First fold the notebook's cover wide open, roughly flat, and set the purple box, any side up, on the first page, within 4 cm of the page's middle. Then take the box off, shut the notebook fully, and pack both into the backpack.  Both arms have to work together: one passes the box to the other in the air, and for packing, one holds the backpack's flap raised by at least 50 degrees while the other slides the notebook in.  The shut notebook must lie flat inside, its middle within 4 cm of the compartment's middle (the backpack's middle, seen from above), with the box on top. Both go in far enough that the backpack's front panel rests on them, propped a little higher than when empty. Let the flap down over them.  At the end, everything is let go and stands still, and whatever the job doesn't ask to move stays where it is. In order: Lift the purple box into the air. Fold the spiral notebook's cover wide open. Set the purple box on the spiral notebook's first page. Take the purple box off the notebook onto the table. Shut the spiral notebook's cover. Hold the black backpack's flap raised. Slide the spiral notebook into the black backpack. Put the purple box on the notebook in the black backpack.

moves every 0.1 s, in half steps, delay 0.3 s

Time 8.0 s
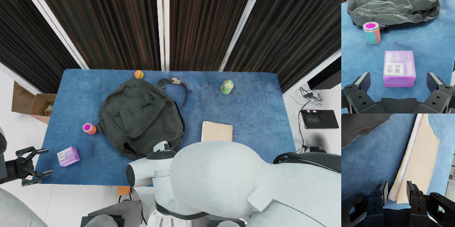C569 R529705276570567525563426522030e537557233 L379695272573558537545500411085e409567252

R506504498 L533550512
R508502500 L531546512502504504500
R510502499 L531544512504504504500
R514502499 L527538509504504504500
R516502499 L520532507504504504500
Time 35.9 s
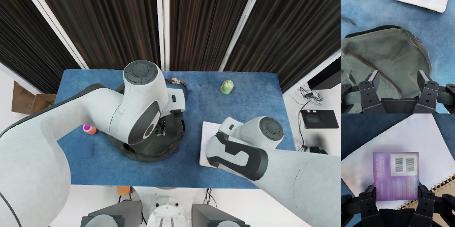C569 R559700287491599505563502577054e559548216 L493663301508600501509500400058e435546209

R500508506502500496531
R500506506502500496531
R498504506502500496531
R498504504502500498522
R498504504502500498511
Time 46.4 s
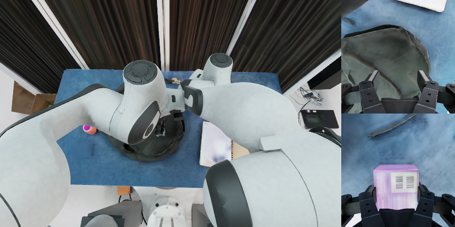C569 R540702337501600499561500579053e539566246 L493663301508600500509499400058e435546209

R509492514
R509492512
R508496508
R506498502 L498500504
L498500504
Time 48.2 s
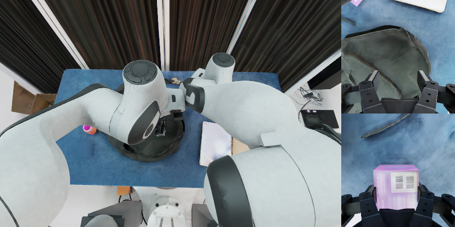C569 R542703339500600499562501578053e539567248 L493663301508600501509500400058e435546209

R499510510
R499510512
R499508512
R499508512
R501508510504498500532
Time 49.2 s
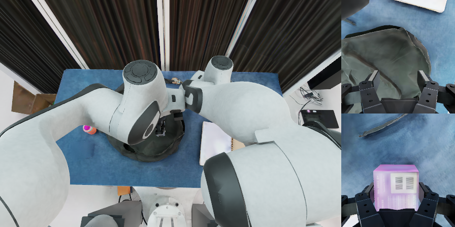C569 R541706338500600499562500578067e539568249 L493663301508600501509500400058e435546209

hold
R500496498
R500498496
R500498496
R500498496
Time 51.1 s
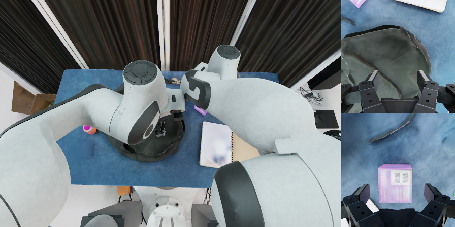C569 R541694339496600497561505579075e542564245 L493663301508600501509500400058e435546209

R581504477470486510500
R575510478467486512500
R557514485472488510500e527536547
R567516486471488512500e533544554
R575514484467486512500
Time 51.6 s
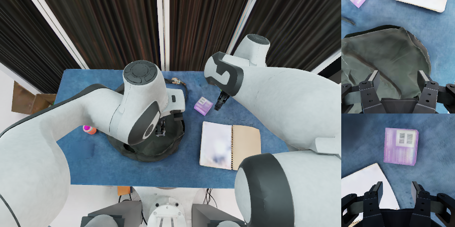C569 R557688330487597477553526581044e550562245 L493663301508600501509500400058e435546209

R565512486470488510500
R577510484468486508500
R583512479467484510500
R571510482470484506500
R583512481468484506500
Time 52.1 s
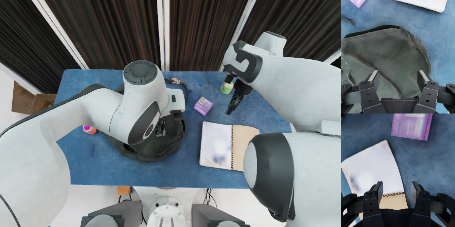C569 R566688325479589460543545578044e555567252 L493663301508600501509500400058e435546209

R593512477464482506500
R579510482470482502500
R577524484470484502500
R571534484470482502500
R555548485472484500500
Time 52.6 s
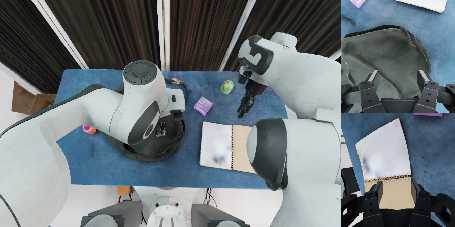C569 R578688319472577443530564571044e562577260 L493663301508600501509500400058e435546209

R543558490478486497500
R534558494482488493500
R528540494485488491500
R526528497487490491500
R526520497489490491500
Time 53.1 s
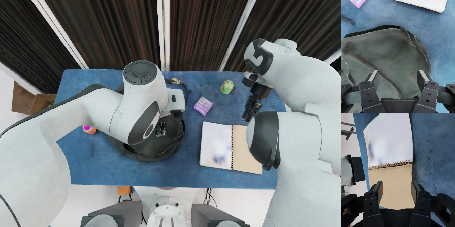C569 R585695316470567432520574564044e567588267 L493663301508600501509500400058e435546209

R528518496491490490500
R528520496491492490500
R528522494491492490500
R528522494489492491500
R528522494489492491500
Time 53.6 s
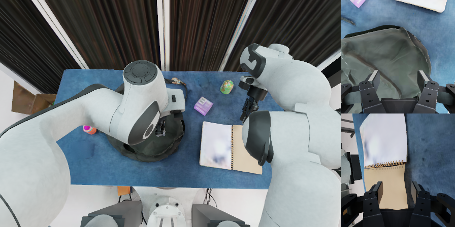C569 R585700316471564429518577562044e568594270 L493663301508600501509500400058e435546209

R528518494491492490500e515528509
R528514496491492488500e512522507
R528508496493492488500
R528502498493494488500
R528502498493494486500
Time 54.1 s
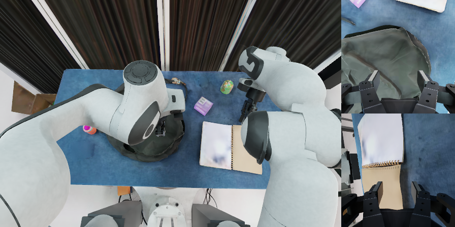C569 R585704315471562427516578560044e568597271 L493663301508600501509500400058e435546209

R526502499493494486500
R520504499495496488500
R512504499496500492500
R506504500498500494500
hold
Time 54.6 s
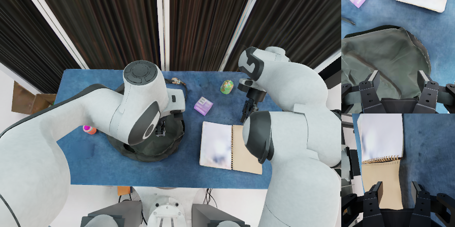C569 R588704315474562426516579560044e570598272 L493663301508600501509500400058e435546209

hold
hold
hold
hold
hold
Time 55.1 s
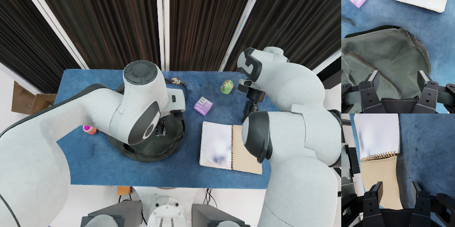C569 R589705315477561425519579559044e570599272 L493663301508600501509500400058e435546209

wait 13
R500500496
R497500490
R497502484
R497502480
R497504480
R497504484
R497504488
R497502488
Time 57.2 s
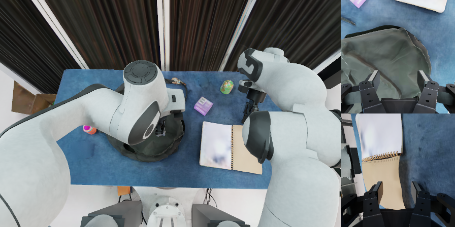C569 R588704313476561424519579558044e570598272 L493663301508600501509500400058e435546209

R497502488
R497502484
R497502482
R499502480
R499502480
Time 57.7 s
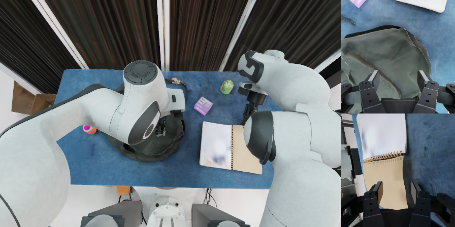C569 R588704311475561424519580558044e569596271 L493663301508600501509500400058e435546209

R501502480
R501502480
R497498482501504490500
R493492484501510484500
R491486488500520472500
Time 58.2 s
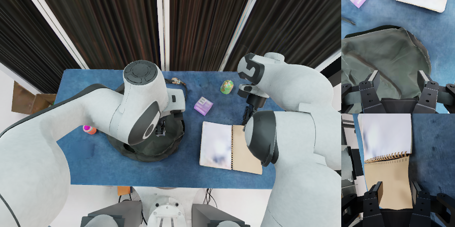C569 R587705308475561425519580557044e569593269 L493663301508600501509500400058e435546209

R491480488500526464500
R492478492500532460500 L499510484510490505500
R492478494500534460500 L498522468523480511500
R490480499500536460500 L501532450533474514500
R488482503502538462500 L502536430537472514500
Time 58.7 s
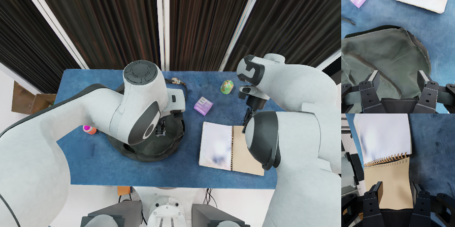C569 R586703305476563426534577554044e567588267 L493663301508600501510500400058e435546209

R486482505502540462500e479466479 L496532422539472514500
R484482507502540462500 L486526425539470512500
R480480507502540462500 L478522431539470512500
R478480509502540462500 L476522435539470514500
R474480509504540462500 L472524437541472514500
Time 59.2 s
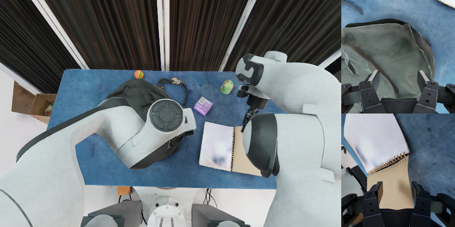C569 R585699305479567429563565543044e562582264 L495670294494598521525522406058e436546206

R472482510504540462500 L473528439541474516500
R469482510504540462500 L459532440541482518500
R466482508504540462500 L447534443543490520500
R464482508504540462500 L433538446543500520500
R464482508504538462500 L425542448543506520500
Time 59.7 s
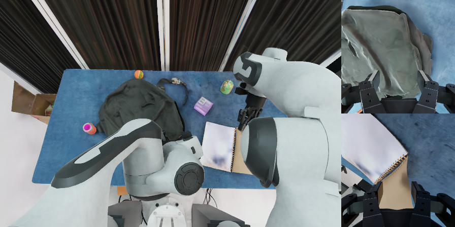C569 R582695306482572433585546527044e559577260 L494676283479588542537547420058e440546199

R472486506504530472500 L434532464531506516500
R472488506505528474500 L442536473525506515500
R476488505505526474500 L451538485521506513500
R478490507505526474500 L457542488519504513500
R480490507505522478500 L465550488513502511500
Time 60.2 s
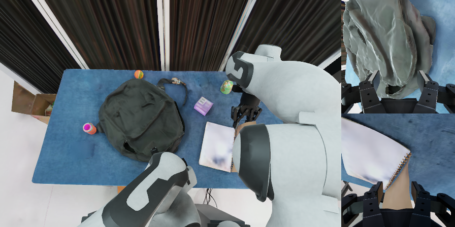C569 R577691306487575435597524509044e553572256 L487683274472572564531570435058e444546196

R484490507505518482500 L473550489507500510500
R488492507503516484500 L478548493502500508500
R492494506503514486500 L484540499500498506500
R494494506503512488500e496492492 L488534501500498506500
R496494506503512488500e496492492 L490530503502498506500
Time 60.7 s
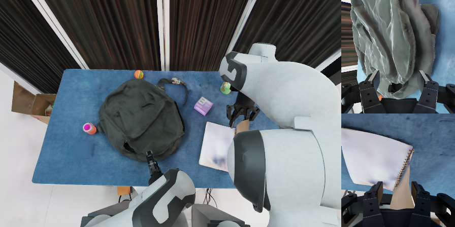C569 R573690306491577437599510497044e550570254 L482688273472562574525579444058e448547202

R496494506503510488500 L490530501502500506500
R496494506503508488500 L490528499
R498496506504506492500 L490524497
R500498506504502494500 L490518497
R502498506504502494460 L490512497
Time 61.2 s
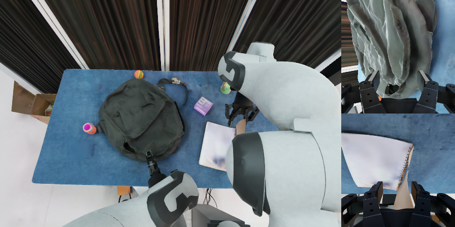C569 R571689306491577437599503490044e549569253 L481693274471559575523581446058e451548212

R504498506504500496460 L490508499
R504498506504500496460 L490506499
R504498504504500496474 L488506499
R504498502502500496489 L490506497
R502500502502500498495 L492506496
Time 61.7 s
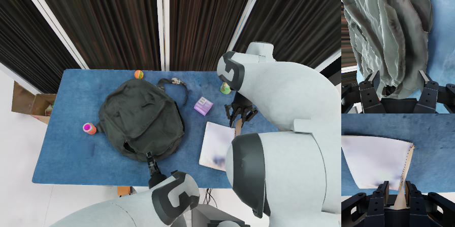C569 R571689306491577437599502488026e549569253 L481694273471559575522581445058e453549215

R502502502502500500495 L494504496
R502504502500500500495 L498502498
R502504502
R502504502
R502504502
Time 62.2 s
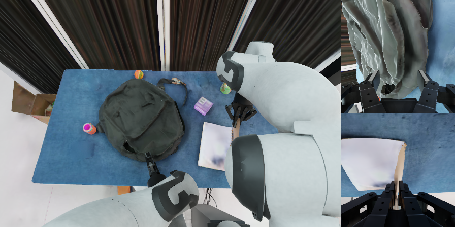C569 R571688307493578438599500488005e548568252 L480695273470559575522581445058e453549217

R502504502
R502502502
R502502502
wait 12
R505498486500494500495 L498498506
R510496469500490500495 L497500510
R517494443500482500495 L497500514
R523494417500474500495 L495502518
R524490394500470502495 L495504514
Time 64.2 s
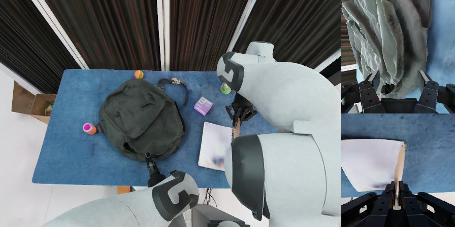C569 R571688307493578438599500489005e549568252 L480695273470559575522581445058e453549217

R521488379502468502495 L493504512
R508488397502476504495 L492506508
R504488396502476504495 L492506506
R506488393502474504495 L492506506
R508492397502474504495 L493506510
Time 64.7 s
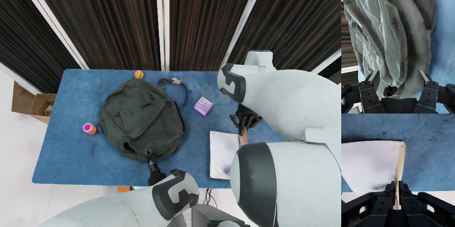C569 R578689297503578437600498503006e549564247 L480695275471558576521581446058e453549217

R504494402500476504495 L493506514
R498494422500484506495 L493506516
R493494442502488506495 L497508514
R492494460502492504539 L499508512
R490494470502494504539 L499510512
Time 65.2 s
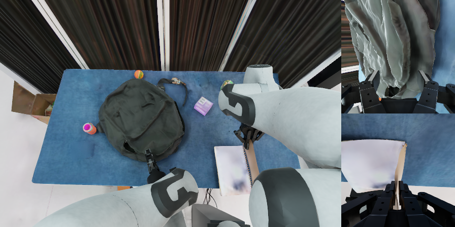C569 R581689283511578438599498516006e552557238 L479695276470558576522582446058e453549217

R477500483504502496538 L499510510
R463504492505510488526 L499512510
R446508503507522476514 L499512512
R430514508508530469500 L499512514494500498500
R430520506508534465500 L499512514492500498500
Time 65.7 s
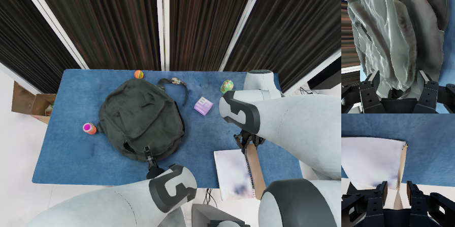C569 R581689279512578439598499518031e553555235 L479694279470557576522582447058e452549218

R432526502508536463500 L499512514492500498500
R442530495508536463500 L497508514490500499500
R448532493508536463500 L497506512490500497500
R453534491508536463500 L495498510485504491500
R455534490508538463500e473516518 L493488510481506485500
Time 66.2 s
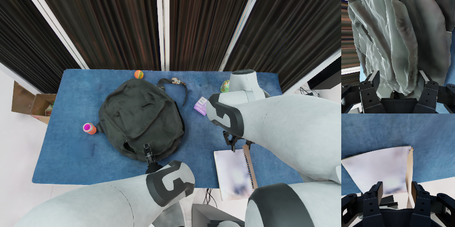C569 R573691282519579441597477501044e548556235 L478694282471558576522581446058e451549219

R459534490508536463500e473518520 L489476511479506483500
R461534492508536465500 L483464511479508481500
R470526504507528474500 L474446509481506479494
R475518515505522480500 L466436506481502475494
R476508527503516488500 L458428506480498471495
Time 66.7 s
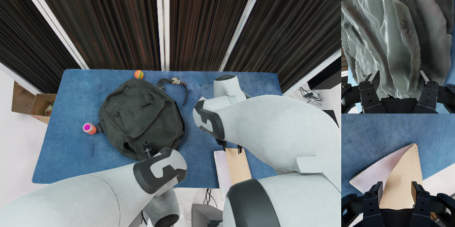C569 R567697281526576441587455480044e543559238 L478696284477569569527573437058e448548217

R474502536502512494500 L454422509482494469500
R474480530509506510516 L451426513480490469500
R473462520515504521516 L449434515480486469500
R478446507522502535514 L451444519476482471500
R484436497529500544500 L451452523474480471500
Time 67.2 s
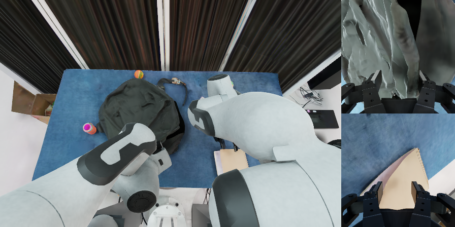C569 R566700285529576442580447471045e540561241 L473686288490581557538557427052e441546204

R497438478531498550500 L461464514470488470500
R506448460533498554500 L470472504464494464500e363510478
R515462445533498554500 L484478493462502462500e343516485
R520476437535498554500 L493484482460506460500e337524491
R522482435535496554500 L507488476468508468500e369522489
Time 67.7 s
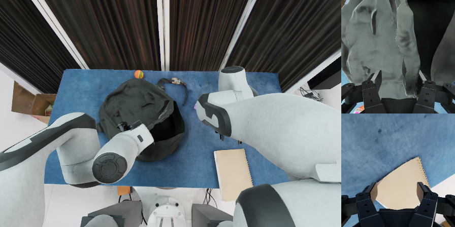C569 R566694292520585451587461468060e546557236 L464678295496589546552541425052e436546197

R522486437535496554500 L517490475479506475500e405520487
R519486441535496554500 L523488481489504483500
R519484445535494552500 L523486487495502488500
R517484449537494552500 L520488491498500492460
R515484453537494552500 L518490491498500494460
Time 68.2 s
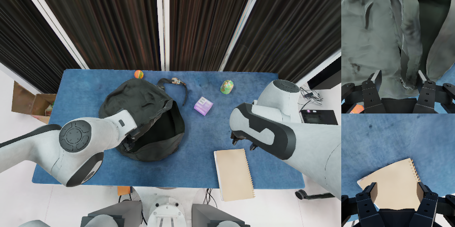C569 R577690285493596471595497468060e562548218 L459676295511595528556517419052e415548197

R514486455537496552500 L516490491498500494460
R514486457537496550500 L514492493500500494464
R510488455535498550500 L510492495500500496478
R503488454531500550500 L506494496500500496486
R495490450527504553500 L506496496500502498487
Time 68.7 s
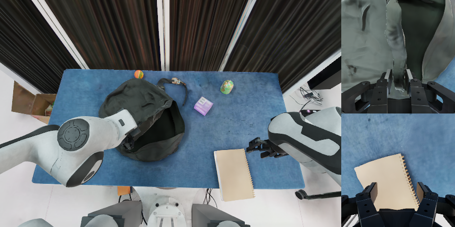C569 R588689277467594490592530475060e571547206 L461676294514596526556514418018e413548197

R493492450525508551500 L504500496502502498488
R493498446519512549500 L504502496502500498489
R497506444515514547500 L502502498500500498489
R496514436507516546500
R498524430500518544500e488546673
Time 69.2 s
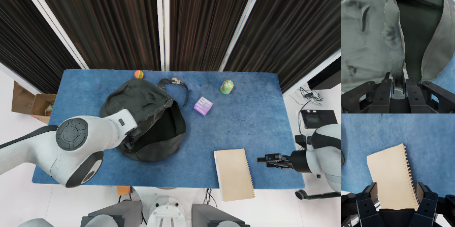C569 R592687267441580508578560481060e575548205 L462674294515595526556513418011e411549196

R496532424496520542500e513560668
R488532425496524544500
R484528429499528548500
R484522433501530548500 Le488502505
R487520441501528546500 Le488504505
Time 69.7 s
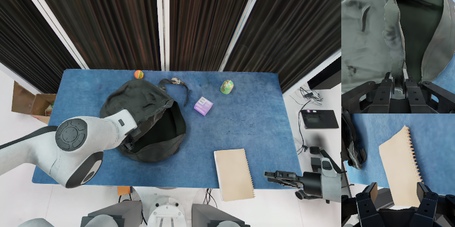C569 R594688254423560520556579477060e575553225 L462675294516595526556513418011e411549196

R489518453502526542500
R490516465502522536500
R491510486503514526500 L498498504
R492508494503512520500e547544517 L498498502
R492504502505510518500e539534508 L498498502
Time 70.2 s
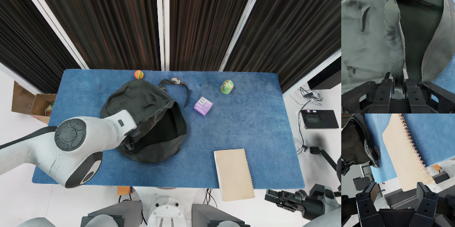C569 R593692238414539533529590467060e588566241 L462675294517595525556512418011e410549196

R492500504505512518500 L496498502
R494498500507512516500 L496500502
R496498496507512516500 L496500502
R496498496505510516500 L496500502
R494498496505510516500 L496500502
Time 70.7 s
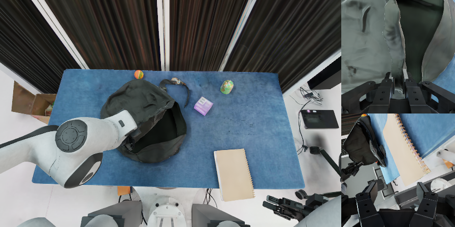C569 R592694233412530538516592465060e598574244 L462675294516595526555513418011e409549196

R494498498505506514500 Le488504503
R492498502507504510500 Le488504505
R492496508506502508500
R493494512506502506500
R493492514506502506500
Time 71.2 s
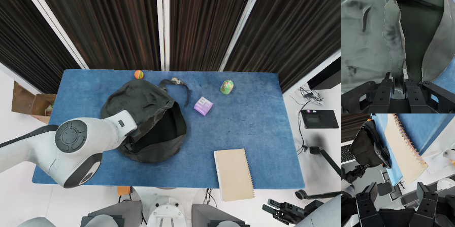C569 R592695230413525543508593464060e603578244 L462675294516595526556513418011e409549196

R495490514506502504500
R497494512
R498498508
R500500506
R500500504
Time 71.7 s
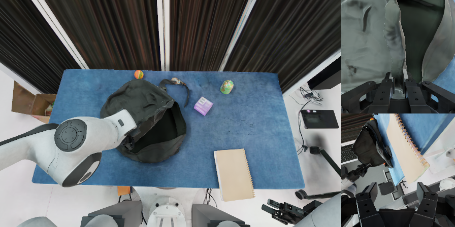C569 R592694231413522543506594465060e604580245 L462675294516595526556513418011e408550196

hold
hold
hold
hold
hold
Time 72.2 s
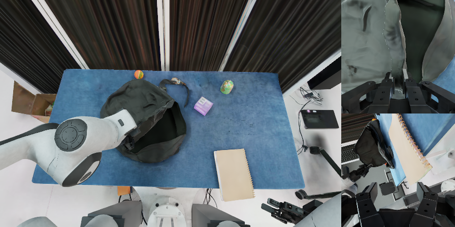C569 R592694231413521544506594467060e604580245 L462675294516595526556513418011e407550196

R494526498500502500500
R490550499500506500500
R484574497498506500500
R481590491498506500500
R477584491498504502500
R478572495498502500500e535558510
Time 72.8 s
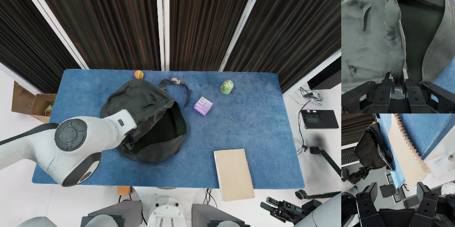C569 R591697233414521547505594467060e605582245 L462674294516595526556513418011e407550196

R472548506e514530507
R471526516
R467508524
R463500526
R455496527
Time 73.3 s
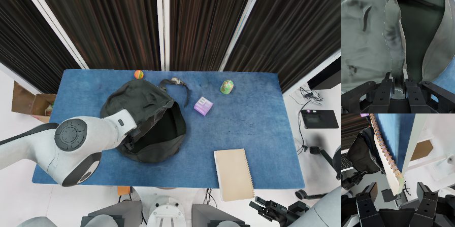C569 R586709233416519550502594467060e611592248 L462674294516595526556513418011e407550196

R449492527 Le490504505
R449490527498498496500 Le488504505
R451488527498498494500
R465488520498498494500
R477488511498498494500
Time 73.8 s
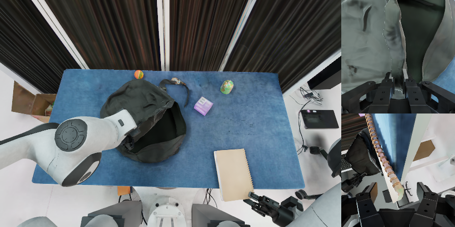C569 R580711237416518551501594467060e609593250 L462675294516595526556513418011e407550196

R486488507498498494500
R492490504498498494500
R492488504498498494472
R492486504498498494472
R494468506498498496474 L496482504498500496490
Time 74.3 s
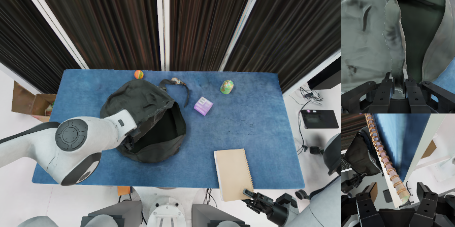C569 R576710239415518550501594467060e607591251 L462675294516595526556513418011e406550197

R496452508498498496490 L490466509492502494490
R498440506e464418464 L487452513487502491490
R498428506e459408456 L485442515485502487490
R496420504496496500500 L483440515485504483490
R494416500496494500500 L485442513485506481490e429540478
